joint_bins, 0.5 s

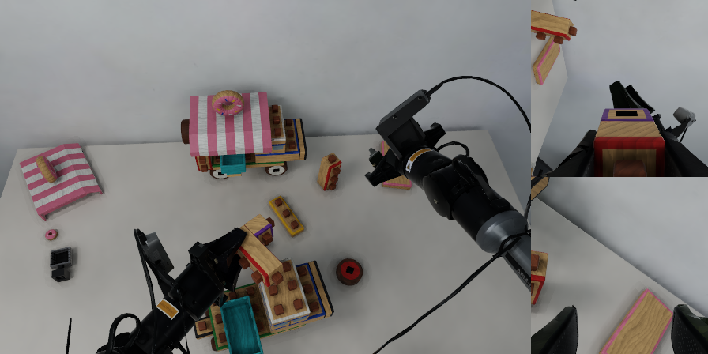R joints 11 88 -63 -14 16 -16, 448 -229 213, 78 7 -62, 41 -81 43, 50. L joints -50 77 -20 -14 -49 -95, 265 44 219, 76 -64 -9, 20 11 97, 31. Camera 14 15 800, 54 -3 -84, -5 -100 0

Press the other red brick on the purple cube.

130 148 118 201 167 99 132 127 129 128 126 127 129 0
